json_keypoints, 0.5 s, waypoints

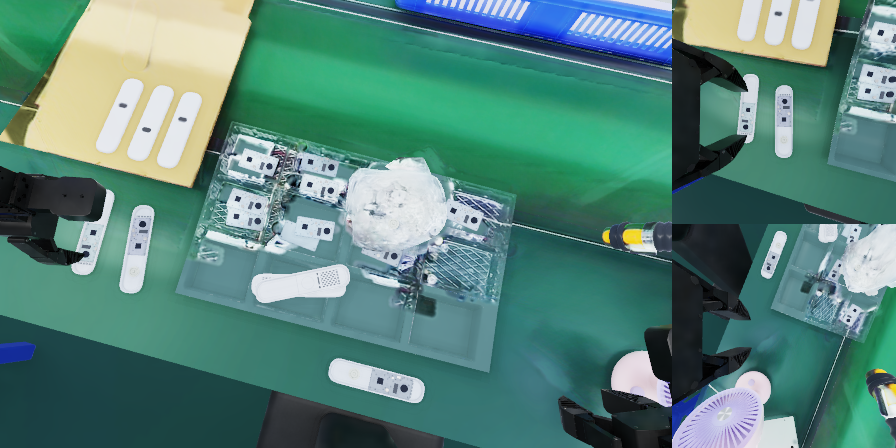R 215 -222 134, 16 7 -98, 37 -93 0, 49. L 275 544 46, 1 -2 -100, -98 -20 -1, 75. Camera 210 111 692, 27 6 -96, 25 -97 1
{"right": {"points": [195.6, -229.8, 252.4, 201.9, -190.0, 134.2, 227.6, -253.8, 134.1]}, "left": {"points": [273.2, 546.1, 165.5, 228.5, 534.5, 45.1, 321.2, 553.3, 46.0]}}

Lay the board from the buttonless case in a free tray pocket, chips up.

{"right": {"points": [195.6, -229.8, 252.4, 201.8, -189.9, 134.2, 227.7, -253.9, 134.1]}, "left": {"points": [264.4, 550.8, 155.4, 216.2, 545.0, 35.7, 311.4, 556.5, 35.2]}}
